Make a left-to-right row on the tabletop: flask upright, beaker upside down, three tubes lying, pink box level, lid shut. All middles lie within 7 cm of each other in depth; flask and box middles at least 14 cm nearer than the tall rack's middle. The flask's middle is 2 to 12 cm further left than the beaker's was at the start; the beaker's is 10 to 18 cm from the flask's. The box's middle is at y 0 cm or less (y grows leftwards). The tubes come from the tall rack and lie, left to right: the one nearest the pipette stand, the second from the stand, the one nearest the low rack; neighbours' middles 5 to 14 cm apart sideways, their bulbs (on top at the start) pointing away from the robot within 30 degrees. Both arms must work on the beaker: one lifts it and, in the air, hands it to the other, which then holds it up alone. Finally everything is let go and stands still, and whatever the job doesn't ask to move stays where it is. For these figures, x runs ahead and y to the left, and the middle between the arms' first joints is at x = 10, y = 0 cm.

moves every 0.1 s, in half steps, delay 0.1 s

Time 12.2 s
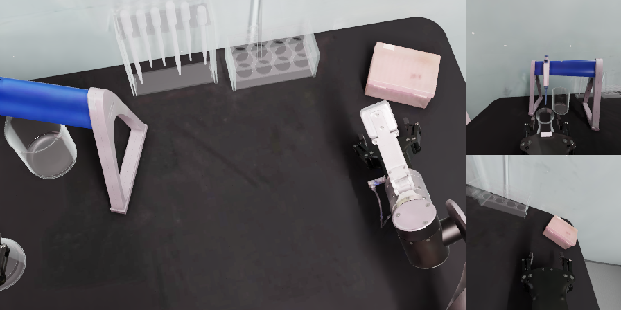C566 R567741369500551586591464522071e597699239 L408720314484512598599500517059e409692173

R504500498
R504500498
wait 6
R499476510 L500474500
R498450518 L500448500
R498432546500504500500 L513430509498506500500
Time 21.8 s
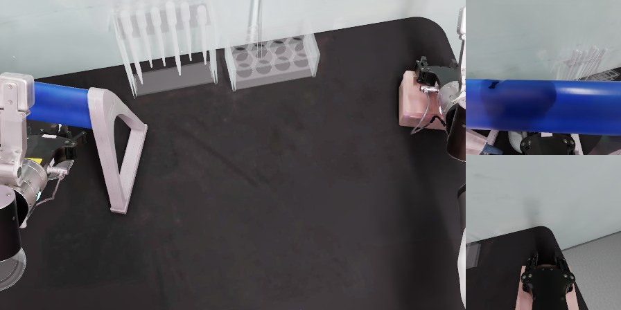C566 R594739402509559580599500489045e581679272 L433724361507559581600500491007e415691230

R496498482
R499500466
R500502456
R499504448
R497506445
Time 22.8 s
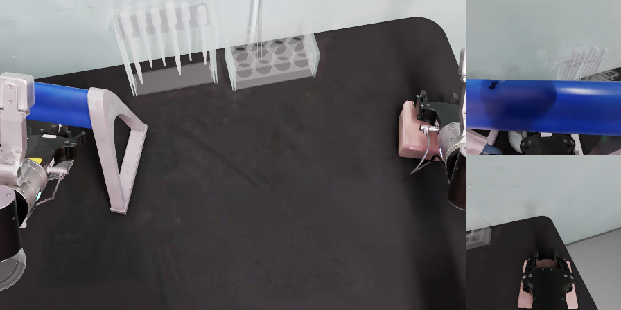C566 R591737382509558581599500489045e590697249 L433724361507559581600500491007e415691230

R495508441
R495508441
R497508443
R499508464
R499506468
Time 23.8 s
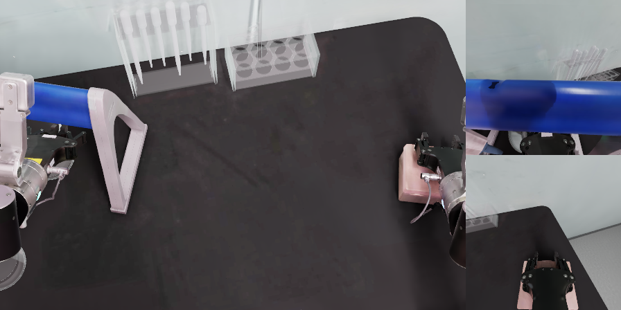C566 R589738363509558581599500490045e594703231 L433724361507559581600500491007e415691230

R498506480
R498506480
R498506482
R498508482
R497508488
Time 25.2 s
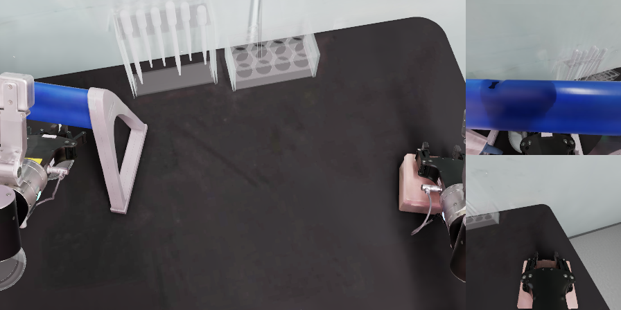C566 R589737358509559581599499489045e595704227 L433724361508559580600500491007e414691229

R500450502 L497478488
R494442503504494496500 L499486470
R486434495505488494500 L501492446
R486428497507488495500 L501494444
R479450488505484490500 L507492442502506502494
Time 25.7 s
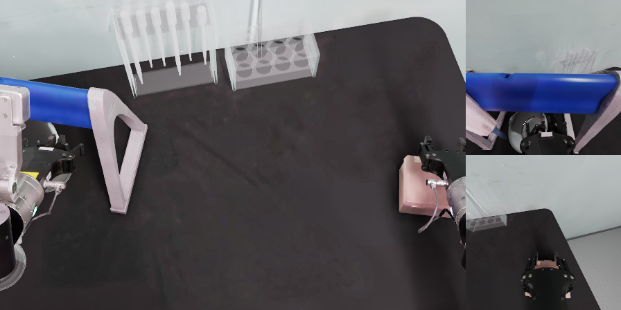C566 R586725357506558581600497495045e598703227 L434720353508559580600500491007e412692223

R469464483505476486500 L514486435504508504494
R469472483505478486500 L516488437504508504494
R475474484507480487500 L524490440505512507494
R471474483507478487500e547470488 L528488438507516509494
R471476483505478486500e549466493 L532486435507518509494
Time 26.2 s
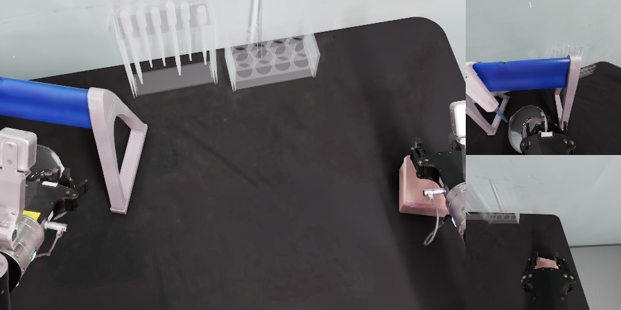C566 R579717352496555584598486514045e607698224 L440717336513556582598505481007e406693209

R479482488503486490500 L520490454506510505494
R477480488505486492500 L520490454506510505494
R471478485505480490500 L527486444507514509494
R469474483505478486500 L534484435507518509494
R481480490505486490500 L524490454505512507494
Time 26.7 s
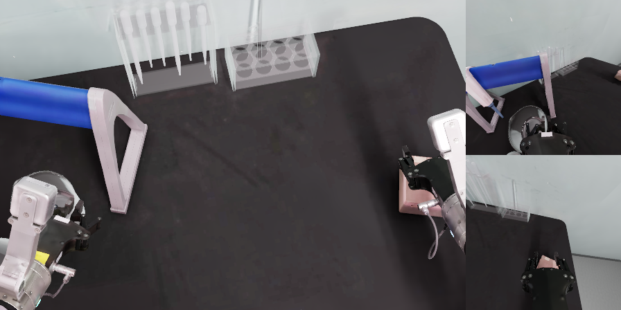C566 R573714349489553584594478527045e614692222 L446715324519553583595511471007e400689199

R477480490505484492500 L522490454505512507494
R473478485505480488500 L529486445507516509494
R469472483507478487500 L536486435507518509494
R477480488505486492500 L524492456505512507494
R475480486505482490500 L532492463509514509494
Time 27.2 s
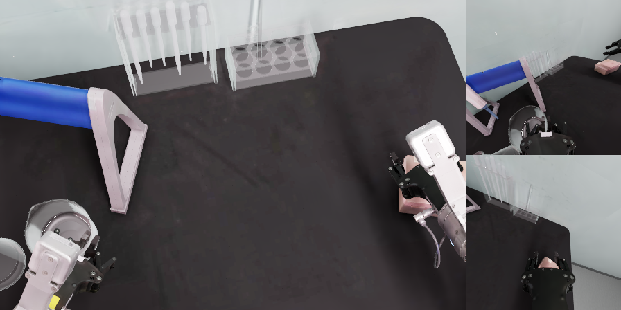C566 R568709345481552583586469539045e620685222 L454712311527550582590519460007e395682189

R466474481505476486500 L546486460515520511494
R469474483505478486500 L550490459511520509494
R462470478507474485500 L554496477517520512494
R454464474508468483500 L565496492525524514494
R447462471508464481500 L576496503527524513494
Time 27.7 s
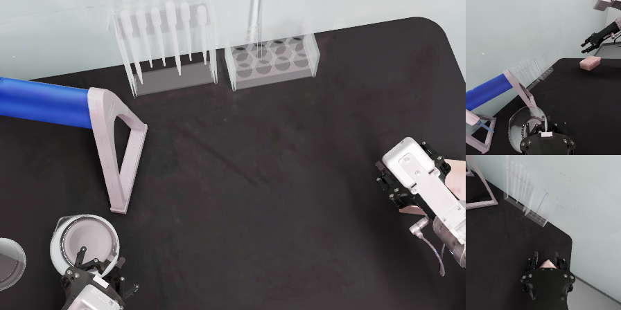C566 R560704340470552580573458554045e626677223 L465710304535542584579534450007e393678187

R447460471510464483500 L575496517527522513494
R440462472513466487500 L572496521527522513494
R436468472513466491500 L568494521527522513494
R452480479509476495500 L545496514517514508494
R452480481510478499495 L543494514516514505494
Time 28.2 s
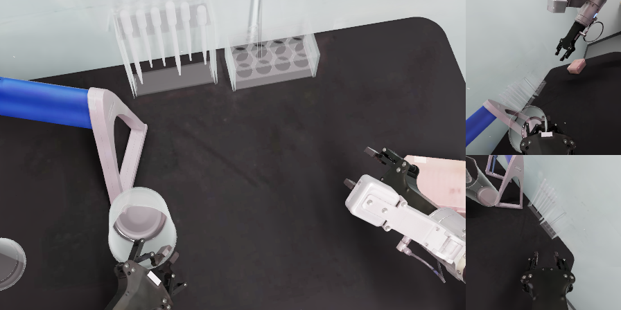C566 R546697333454550573549446568045e631667226 L482710307547528584564555446007e397685194

R436482476514474501495 L551494517521516510494
R442484476512476501500 L547494514519514508494
R440488478510478505500 L537494512516512505494
R432486477513476509500 L531494511514510505494
R434490478511478509500 L527494509512508505494
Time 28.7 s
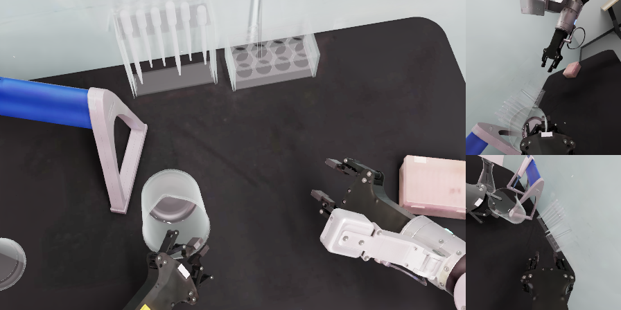C566 R532694327439543567536440571040e630668228 L492710310555520581553567448007e401689199

R436492478511478509493 L516496505506504503494
R430490477513476509494 L506494503
R438492480511478509500 L502494502
R441492482511478509500 L500494500
R445492483511480509500 L500494500
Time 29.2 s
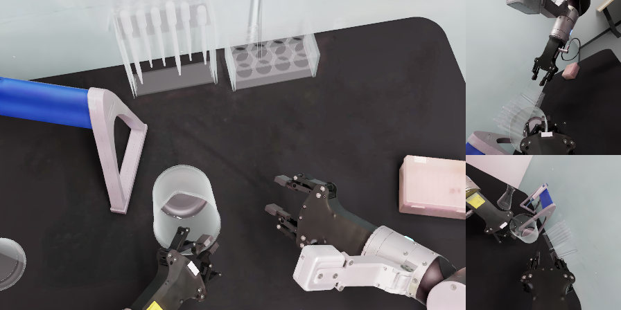C566 R516694321424531557527435571035e626675230 L495710311557518580550569448007e402690201

R451492485509484509500 L500496500
R461492488507486507500 L500496502
R473492491506490505500 L500496502
R478492494504492502495 L500496500
R478494494504494502495 L500496500
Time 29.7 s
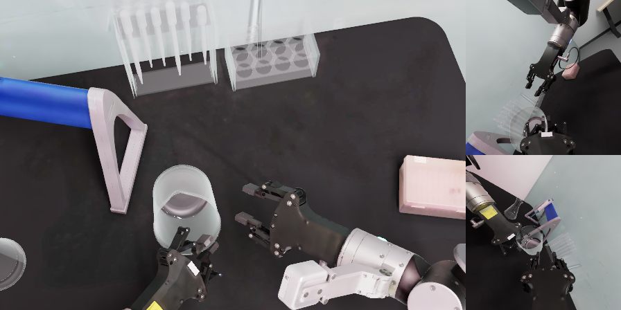C566 R506693318416524548521432571034e621681233 L495710311557518580550569448007e402690201

R480492494506494503500 L500496500
R482492494504494502500 L500496500
R484492497504494502500 L500496500
R482494494504494502500 L500494500
R482494494504494502500 L500496500
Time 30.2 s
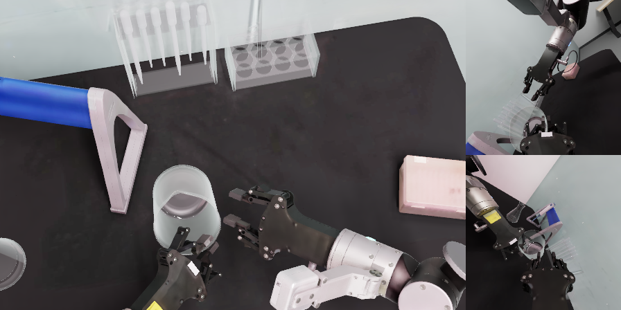C566 R502693317414522545519431570031e619682234 L495709311557518580550569448007e402690201

R488494497504496502500 L500496502
R496494500
R498494500
R498494500
R500494500
R500494500
R498494500
R498494500
R500494500
R500494500
R498494500
R498494500
R500494500
R500494500
R500494500
R498494500
R498494500
R500496500
R500496500
R500496500
R500496500
R500496500
hold
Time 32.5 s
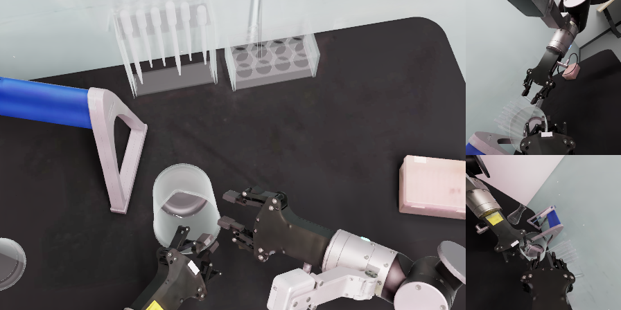C566 R501693316413520544519430569031e618684235 L495709311557518580551569449007e402690201

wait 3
R481504510
R464508519
R471508513
R477504512
R475508514
R479506508
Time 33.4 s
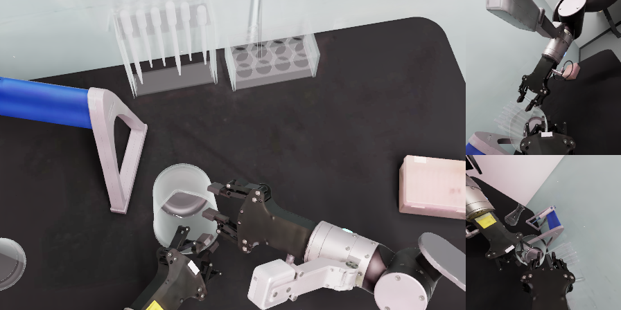C566 R495693320413520544519430569031e613687238 L495709311557518580551569449007e402690201

R483506506
R483508508
R481508508
R487506505
R489504505
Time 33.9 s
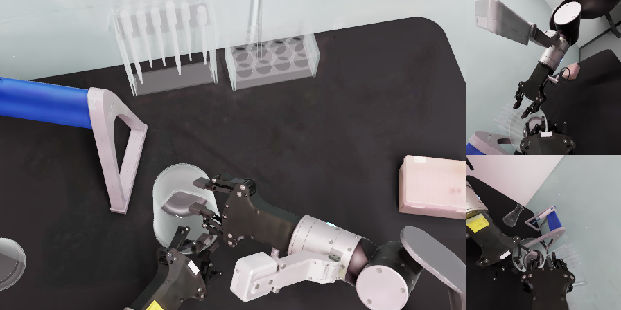C566 R491694321412520544519430569031e609689241 L495709311557518580551569449007e402690201

R487506505
R485506507
R485506507
R490506503
R496504500
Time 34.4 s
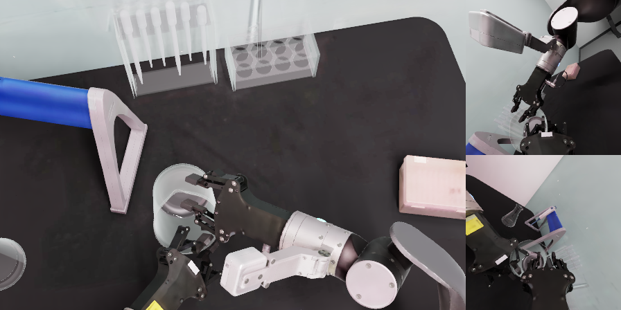C566 R488695323412520544519430569031e607691243 L495709311557518580551569449007e402690201

R498504500
R500504500498500500469
R500504500498500500469
R500504500500500500481
R502502504500500498491 L496504500
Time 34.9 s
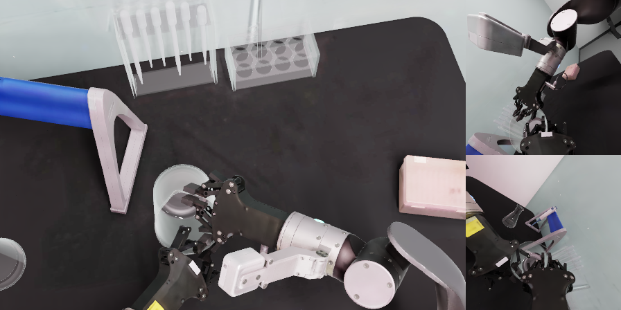C566 R487695322412520544519430569010e607691243 L495709311557518580550569449007e402691201

R502504504500500498491 L496504500
R502504502500500500491 L498504500
R502504502 L498504500
R502504504 L498504500
R502506504 L498504500
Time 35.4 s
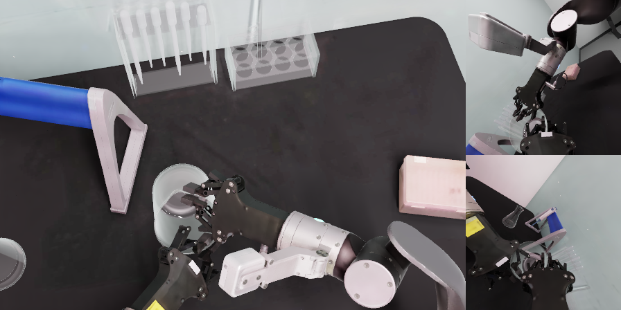C566 R487695322412519543519430569010e607691243 L495708311557517580551569449007e402691201

R502506502 L498504500
R504504502
R504504502
R502504502
R502504502
R504504502
R504504502
R502504502
R502504502
R504504502 L498502500500500500521
R504504502 L498502500500500500521
R502504502498502498493 L500500500500500500517
R500502502498502498494
R498498500500500500494
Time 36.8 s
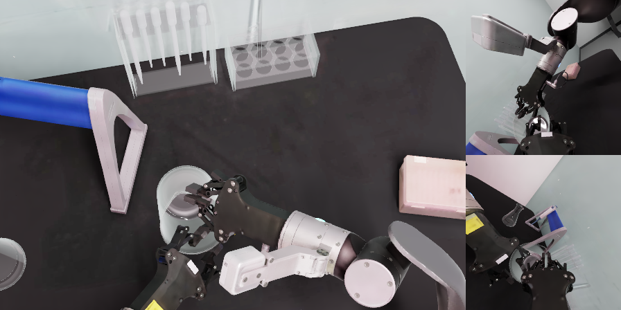C566 R488696323413521544519431570007e607691243 L494709312557518581551570449026e401690200

R496496498 L504498498
R496496498 L504498498
R498496498 L486494475
R498496498 L470488453
R498496500 L455490444496504500500
R498496500 L451492445492508499500
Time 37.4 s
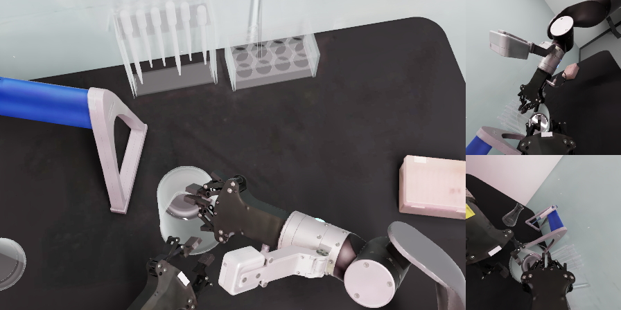C566 R488696323413521544519430569007e607691243 L491707306557518580551569448026e397685197

L452494455492506501500
L450496459488510501500
L444496459482516498500
L439498466482516500500
L442506476478516502500
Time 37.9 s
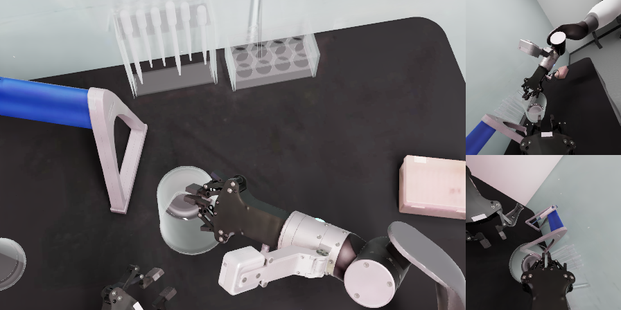C566 R488696323413521544519430569007e607691243 L478705295566525571546561436026e387667189

L443516485474518502500
R501504492511498495494 L459526512472516503500
R503512486519496490494 L475536534469514505500
R506522476525494486494 L491536551470512503500
R507526472530494483494 L497538558470512503500
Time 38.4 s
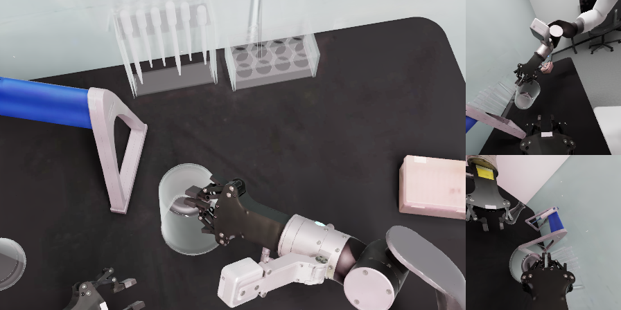C566 R488696322413520545514423562007e608690242 L469714294574544551534541415026e385663193

R507528471530494483494 L502540560470512501500
R507526471530494483494 L502540560470512501500
R509528471530494483494 L502540560470512503500
R509526471530494483494 L502540560469514505500
R509528473530494483494 L503532551476510504500
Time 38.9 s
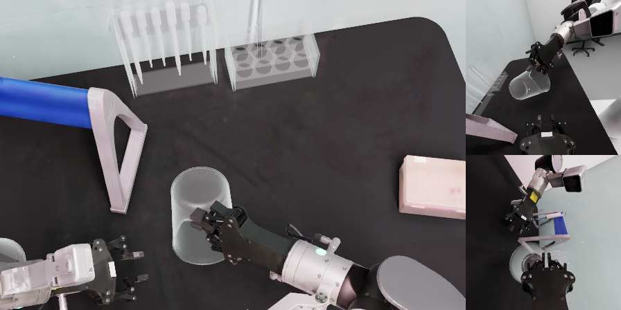C566 R490702315414520546498407538007e613687240 L469726306577558526521514403026e394678212

R507526472530494483494 L502526542482508502500
R507528471530494483494 L500514522490504501500
R509526471530494483494 L501502512
R511532473530496483494 Le491484507
R509534473530496483494 Le489482507
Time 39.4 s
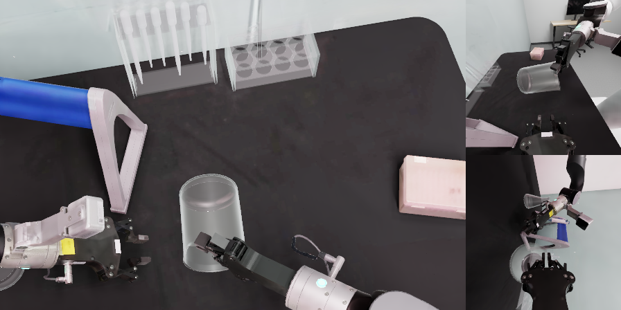C566 R492707309414520547482402509007e616684237 L469730313578561515517503402026e401680225

R507550471519496488494
R506560474509498493494
R507548487
R505540490
R503536490
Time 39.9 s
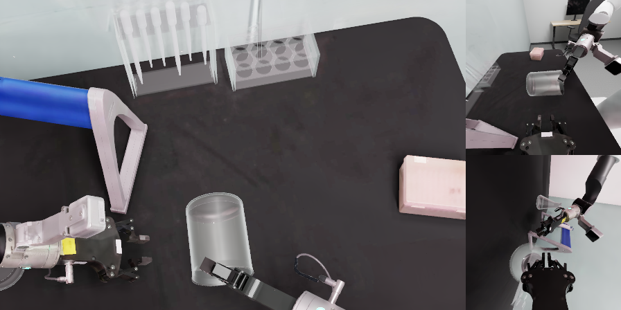C566 R493717304414521547474403496007e617685235 L469730313577562515517503401026e400678226

R503542488 Le494486503
R503530492 Le491484505
R502524496
R502522496
R500522496
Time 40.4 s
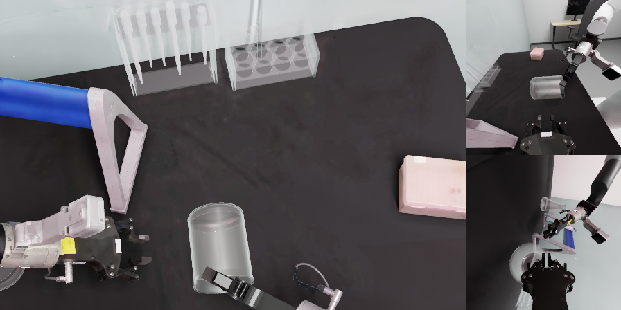C566 R493724302414521547474403496007e616686234 L469730313577562515517503401026e399676227

R500516498
R502514500
R502516500
R502518498
R500512496 Le494486503
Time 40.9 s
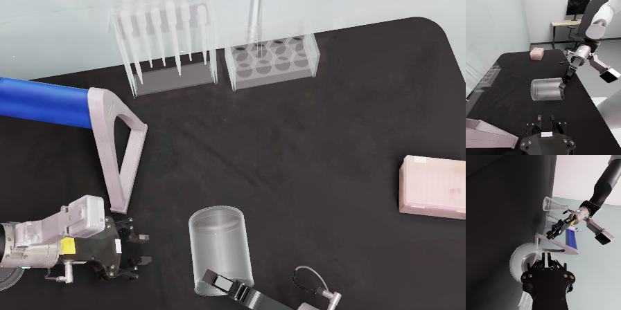C566 R493728302415521548474403496007e615687234 L469730313577562515517503401026e399676227

R500506498 Le494486503
R500504498
R500504498502500500521
R500504498502500500521
R502504498500500500517
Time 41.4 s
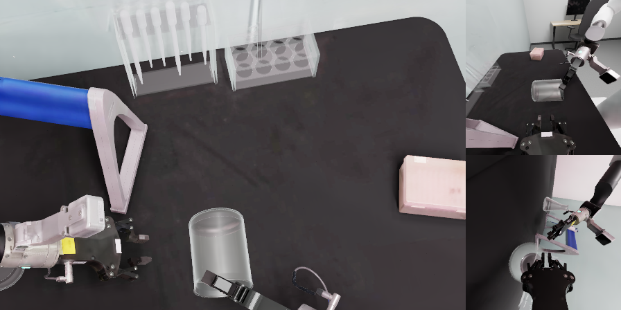C566 R493728302414520548475403495016e615688233 L469730313577562515517503401026e398674227

R502506498
R502506498
R504508498
R504508498
R502508498
R502508498
R502508498
R502506498
R502506498
R502506498
R502506498
R502506498
R502506498
R502506498
R502504498
hold
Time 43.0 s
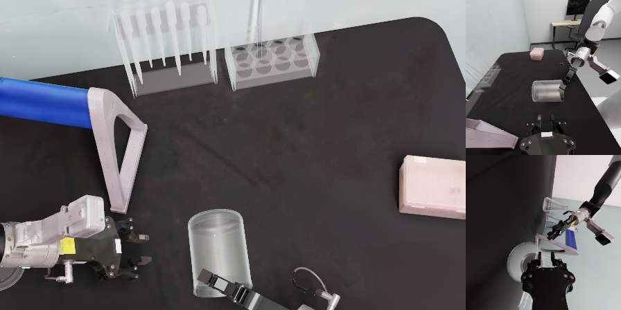C566 R493729302414520548475403495026e615688233 L469730313577562515517503401026e398674227

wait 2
R516498479 L514514503
R530496459 L526526504500504500500
R538494459488502503500 L536534503
R539496472475504506500 L534536503
R535492489471504507500 L534536505498504500500
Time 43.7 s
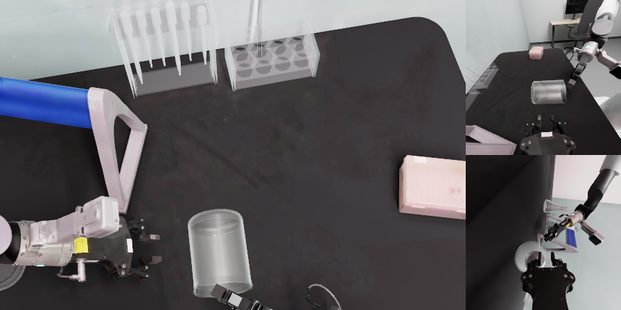C566 R500728295415522548477403504026e621682230 L474736315577562515515504401026e401676230

R532494499467504507500 L532536501
R532492505465506509500 L522522500
R532490505465506509500 L508508499
R532492503467504509500 L502504498
R532492503467504509500 L502504498
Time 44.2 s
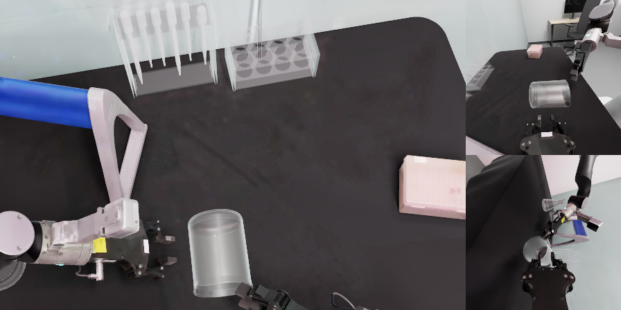C566 R507727295415529544485407533026e626676229 L478740315578562513514503401026e405678233

R529494507465504507500 L502502496
R527494511465504505500 L504502496
R520498522466504501500 L502502496
R515502530466502499500 L502504498e498492504
R509500535468502497500 L502504498e496492504
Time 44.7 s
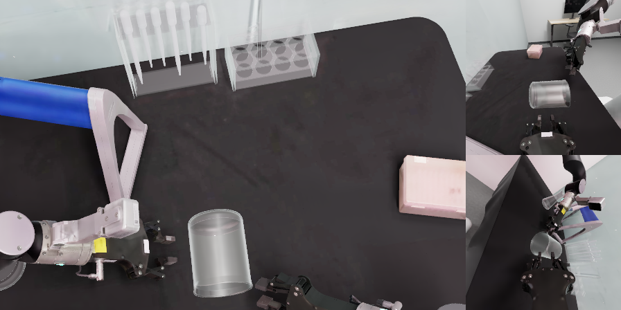C566 R514728297415540535490423563026e628671230 L478740315578562513514503401026e405678233

R504502539468502497500
R502502540466502497500
R504502543466502495500
R504500545466500495500
R502502544466500497500
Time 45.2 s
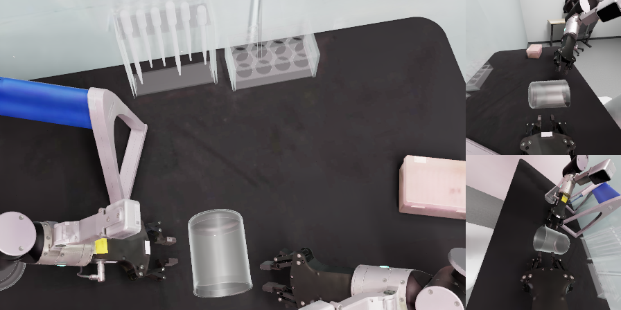C566 R516731305418554517487452587026e623675238 L478740315578562513514503401026e404678234

R502502544468502497500
R502502542466502495500
R502504540466502495500
R500502542466502497500
R498510540468502497500
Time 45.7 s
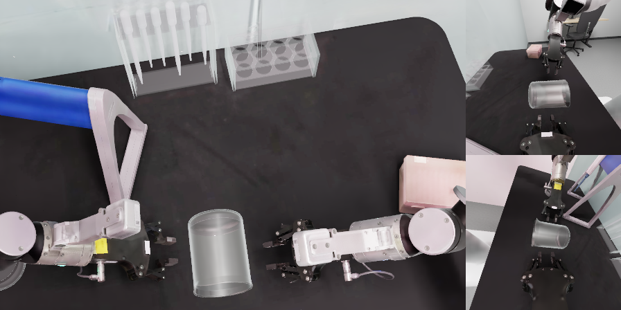C566 R517733312420561501486480597026e615679247 L478740315578562513514503401026e404677233

R494512538474502498500
R494508526484500498500
R490508517494500499500
R489510511
R489512507e495492514
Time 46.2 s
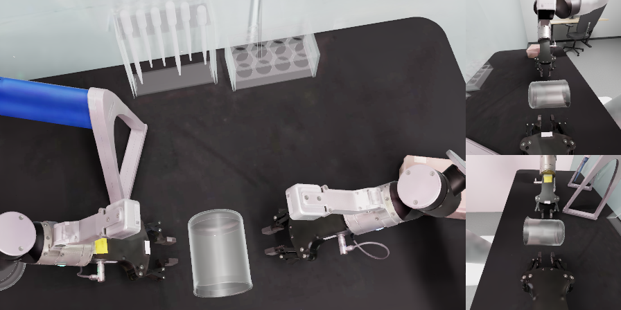C566 R516737318422562492487496599026e607681255 L478740315578562513514503401026e404677233

R489510507e497490514
R493510507
R493508507
R491506505
R493502505
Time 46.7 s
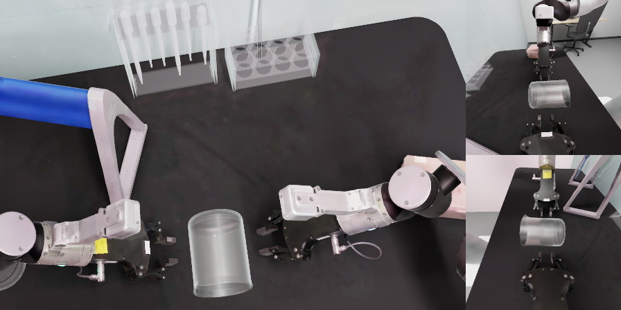C566 R515740319422562491487497599026e605681257 L478740315578562513514503401026e404677233

R496498504
R498496504
R498496504
R498496504
R498496504
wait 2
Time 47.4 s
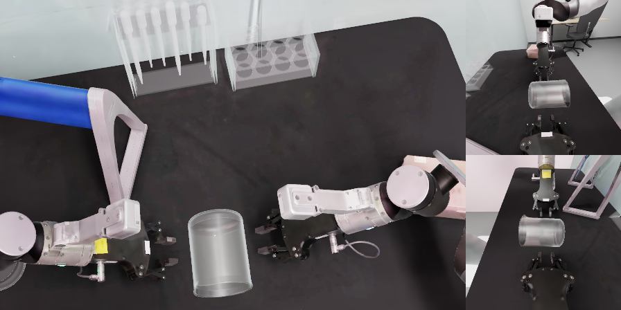C566 R514740320422562492487496599026e604681258 L478740315578562513514503401026e405678234

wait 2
R492502499 L510500501
R484502498 L520500502
R486502497 L518500500
R488500497 L518500500
R488500497 L518502502
R486500497 L522500500
